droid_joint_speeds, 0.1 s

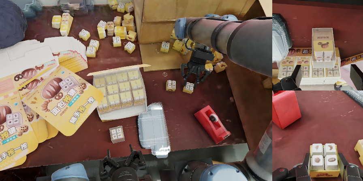R joints -90 -123 -96 -101 107 -167, 411 -326 29, -73 29 -62, 38 93 0, 42. L joints -163 -72 -153 -35 135 104, 137 24 122, 71 9 -69, -12 99 1, 72. Camera 72 3 747, 42 -9 -90, -10 -99 5

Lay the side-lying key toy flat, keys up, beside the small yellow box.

[0.00, 0.00, 0.00, 0.00, 0.00, 0.00, 0.92, 0.00, 0.00, 0.00, 0.00, 0.00, 0.00, 0.18]
